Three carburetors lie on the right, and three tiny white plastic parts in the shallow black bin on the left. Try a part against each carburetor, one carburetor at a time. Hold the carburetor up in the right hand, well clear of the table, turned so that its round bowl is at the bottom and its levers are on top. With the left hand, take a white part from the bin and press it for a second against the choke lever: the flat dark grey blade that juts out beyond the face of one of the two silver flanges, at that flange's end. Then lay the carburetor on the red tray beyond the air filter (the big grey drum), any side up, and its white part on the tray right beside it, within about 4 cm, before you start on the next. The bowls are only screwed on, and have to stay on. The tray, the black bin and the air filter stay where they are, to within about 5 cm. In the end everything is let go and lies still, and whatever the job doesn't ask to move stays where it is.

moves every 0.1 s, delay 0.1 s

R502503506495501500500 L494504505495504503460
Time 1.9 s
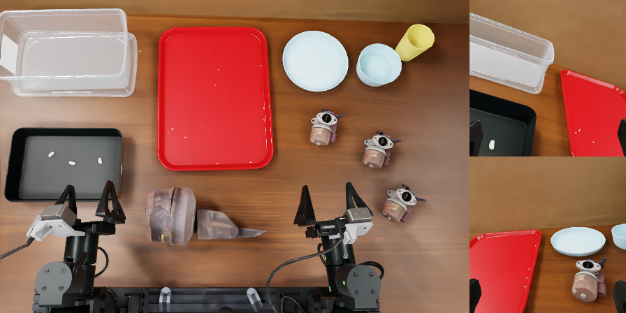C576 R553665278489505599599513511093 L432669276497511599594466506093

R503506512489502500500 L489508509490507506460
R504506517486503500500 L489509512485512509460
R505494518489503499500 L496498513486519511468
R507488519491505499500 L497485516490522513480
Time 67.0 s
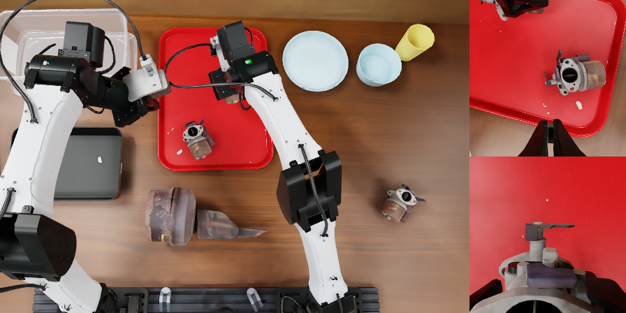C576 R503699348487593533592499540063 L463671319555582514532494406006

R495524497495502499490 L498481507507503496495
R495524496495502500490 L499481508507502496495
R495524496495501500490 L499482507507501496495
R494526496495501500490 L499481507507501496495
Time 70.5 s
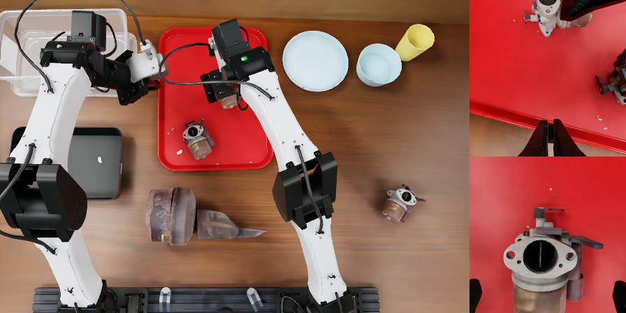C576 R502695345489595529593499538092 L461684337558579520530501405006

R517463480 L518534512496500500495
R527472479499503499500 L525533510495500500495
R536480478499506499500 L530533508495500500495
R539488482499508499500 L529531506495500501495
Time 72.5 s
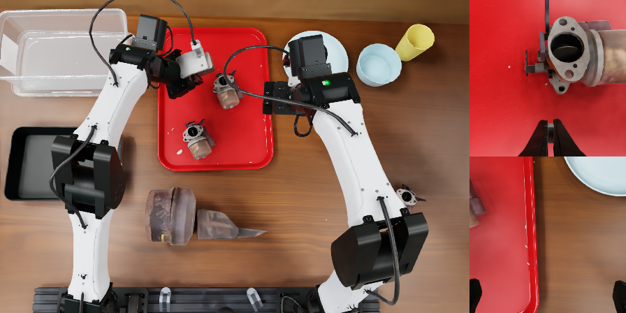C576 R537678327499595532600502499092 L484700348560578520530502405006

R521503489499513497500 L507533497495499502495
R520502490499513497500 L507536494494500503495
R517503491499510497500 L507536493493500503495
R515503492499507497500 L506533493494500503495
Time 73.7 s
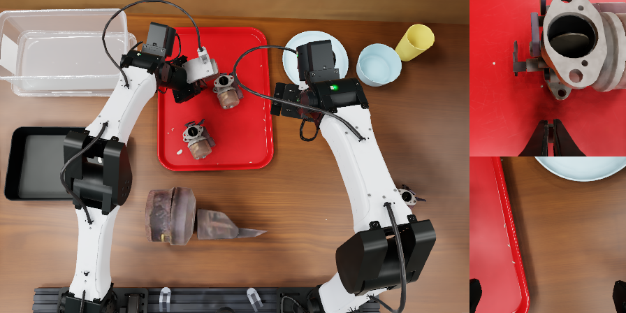C576 R543678325505595531599500485092 L486708348558579518530500405006

L499502497
L499501498
hold
hold
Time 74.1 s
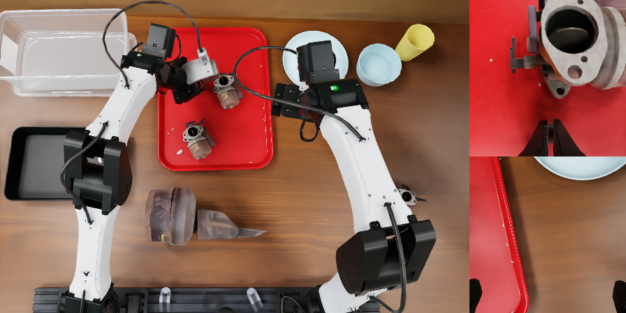C576 R544678325505595531599499485092 L486709348558580517530499405006

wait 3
L500502500
L500505500
L500504500500500500516
L500502501500500500516
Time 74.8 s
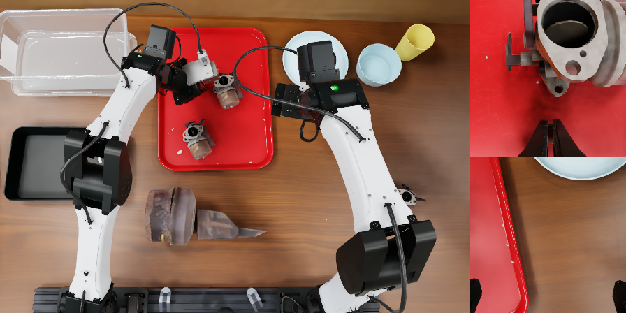C576 R544678325505595531599499485092 L486710347558580517530498405008

L500502501500500500512
hold
hold
hold
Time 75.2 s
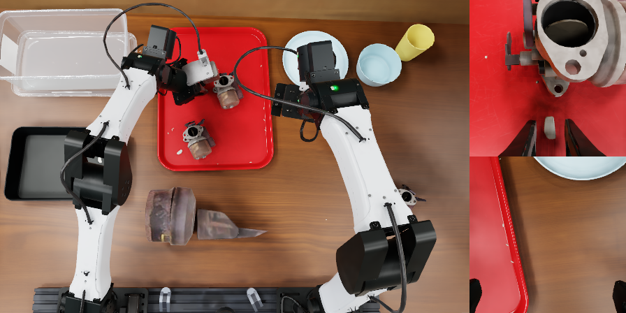C576 R544678325505595531599499485092 L486710347558580517530498405021

R509501492500501500500 L497489500
R518502484500503500500 L494477499
R525502477500505500500 L492464499
R526501477500505500500 L492448504505501499500
R525502477500504500500 L488437507506494500500
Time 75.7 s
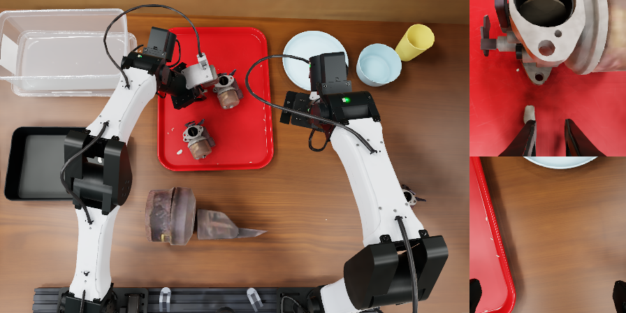C576 R550679319507595531598499480092 L485711343556582510530491405021

R525503478499504500500 L482429507505488501500
R525504477499504500500 L474433500502481503500
R524504478499503500500 L467445492498476504500
R524504477499503500500 L462466483494474505500
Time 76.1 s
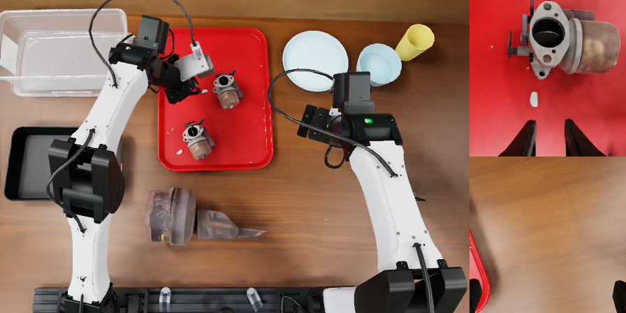C576 R560679311510595531596499472092 L481697342553583515540492409021

R523504478499502501500 L460480480493472505500
R523505478499502501500 L460487479492472506500
R523505478499502501500 L460486478492472506500
R522505478499502501500 L460484480494472506500
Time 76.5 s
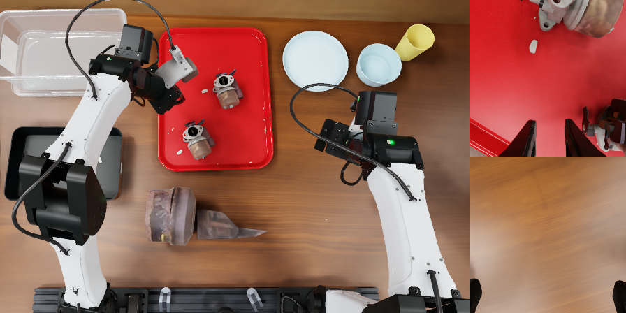C576 R570680303512595530594499465092 L471695333543588517562485423021

R522505478499502501500 L460484480495472506500
R523505478499502501500 L460484479494471507500
R523506478499502501500 L460486478494471507500
R523506478499502501500 L460487477494472507500
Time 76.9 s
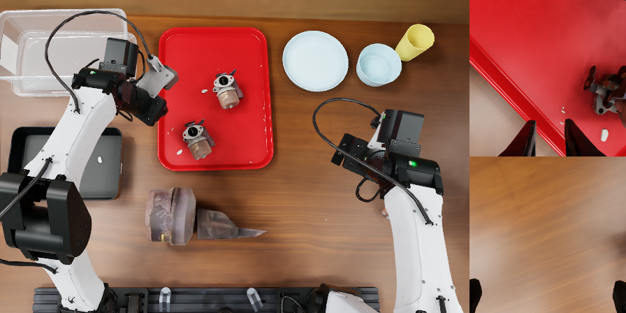C576 R579680294514595529591499459092 L461695325532593518580483443021

R522506478499501501500 L459488476493472507500
R522506479499501501500 L459488475493472507500
R522506479499501501500 L460489475493472507500
R522506479499501501500 L460489474493472507500
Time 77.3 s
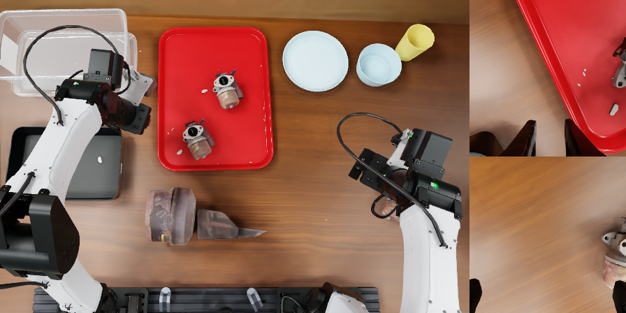C576 R589681286517594528588498452092 L450695317521597515593484468021

R522506479499501502500 L460490473493472508500
R522506480500500502500 L460491473493472508500
R521507480500500502500 L460492473493472508500
R521508480499500502500 L460496475493472508500
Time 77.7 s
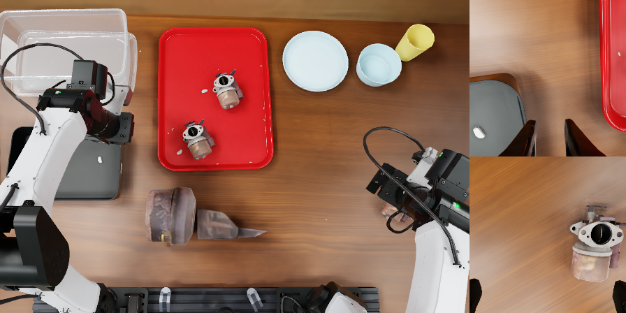C576 R598682278519594527584499446092 L439696308512599508599488495021

R519509483499500502500 L462500478494474508500
R512508490 L471498484496480507500
R509511493500498502500 L477500487497484506500
R508512496 L480502491498487505500
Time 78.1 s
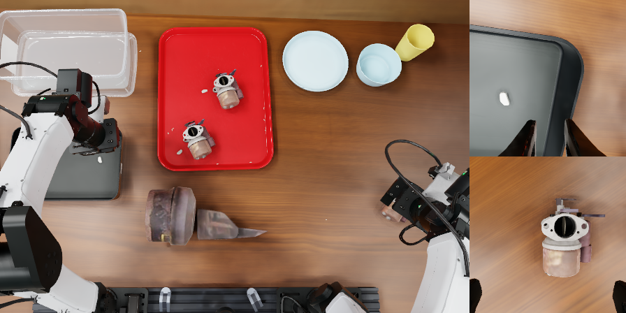C576 R605684272520594526582498442092 L431698303506600502598494517021

R507514495499498502500 L480505491498489505500
R505513497499498503500 L482505492498490505500
R503513497498498503500 L484505493498492504500
R502515500498498504500 L486505496499494503500
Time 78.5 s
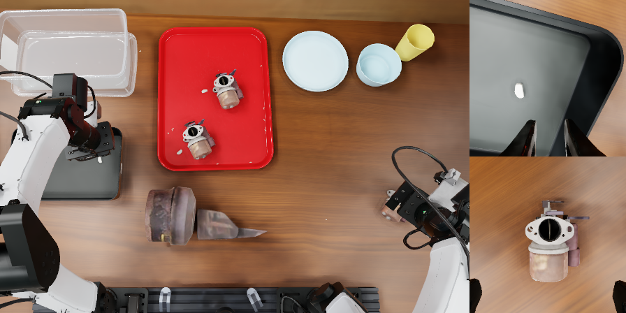C576 R609685270522594527581498441092 L427700300503600498596498528021

R500517501498498504500 L487507497500496503500
R499518502498498504500 L488509496499497503500
R499518501498497504500 L488509495499498503500
R499517502498497504500 L488509496499498502500
